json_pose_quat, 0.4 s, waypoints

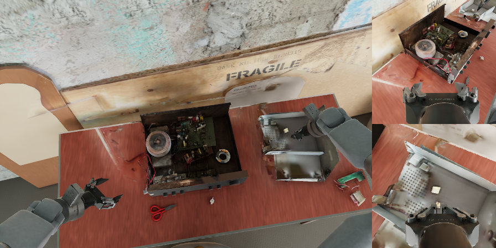R 564 -418 70, 22 13 -97, 51 -86 0, 10. L 325 312 233, 45 -45 -77, -71 -71 0, 80. Camera 71 43 1331, 41 1 -91, -3 -100 -2
{"right": {"position": [0.564, -0.418, 0.070], "rotation": [0.036, -0.957, -0.261, -0.124], "gripper": 0.010}, "left": {"position": [0.325, 0.312, 0.233], "rotation": [0.129, 0.869, -0.362, 0.313], "gripper": 0.080}}

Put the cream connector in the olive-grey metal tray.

{"right": {"position": [0.563, -0.418, 0.070], "rotation": [0.036, -0.957, -0.260, -0.124], "gripper": 0.000}, "left": {"rotation": [0.130, 0.869, -0.361, 0.313], "gripper": 0.081}}
